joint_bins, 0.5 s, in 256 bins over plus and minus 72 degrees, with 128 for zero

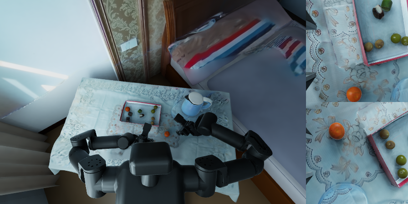R joints -43 -73 60 -134 -79 63 -14, 308 -207 123, 22 28 -93, 79 -62 0, 50. L joints -42 44 -82 -138 111 24 87, 242 37 128, 36 -14 -92, -36 -93 0, 66. Camera 24 -17 1221, 42 0 -91, -1 -100 -1

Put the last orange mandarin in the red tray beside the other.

133 105 129 126 145 104 153 122 117 83 117 172 135 123 127 161
